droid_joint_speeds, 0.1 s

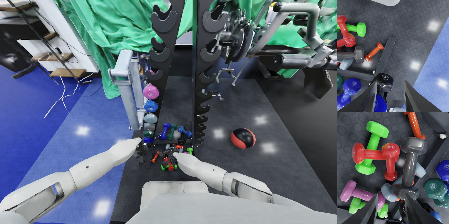R joints -16 -19 73 68 49 -22 40, 359 23 228, 19 14 -97, 84 49 24, 38. L joints 17 50 -62 -94 -55 -29 65, 353 253 367, -13 2 -99, -28 96 5, 39. Torso joints -532. Base. Camera 159 58 1240, 57 -1 -82, 0 -100 0

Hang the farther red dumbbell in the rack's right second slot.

[0.00, 0.00, 0.00, 0.00, 0.00, 0.00, 0.00, 0.58, 0.00, 0.00, 0.00, 0.00, 0.00, 0.00, 0.00, 0.57, 0.000, 0.047, -0.009, 0.00]
